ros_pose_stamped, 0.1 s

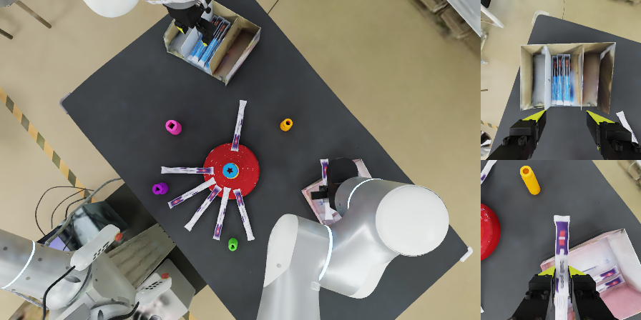R 758 -193 101, 4 6 -100, 82 -57 0, 16. L 745 349 153, 0 0 -100, 33 -94 0, 59. Camera 601 -7 845, 3 4 -100, 77 -64 0
right_pose: {position: {x: 0.7578, y: -0.1935, z: 0.1008}, orientation: {x: -0.884, y: -0.466, z: -0.029, w: 0.018}}
right_gripper: {position: 0.0163}
left_pose: {position: {x: 0.7451, y: 0.3490, z: 0.1527}, orientation: {x: 0.986, y: 0.167, z: 0.000, w: 0.001}}
left_gripper: {position: 0.0591}

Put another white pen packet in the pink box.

right_pose: {position: {x: 0.7631, y: -0.2039, z: 0.0988}, orientation: {x: -0.918, y: -0.395, z: -0.023, w: 0.012}}
right_gripper: {position: 0.0000}
left_pose: {position: {x: 0.7451, y: 0.3488, z: 0.1527}, orientation: {x: 0.986, y: 0.167, z: 0.000, w: 0.001}}
left_gripper: {position: 0.0601}
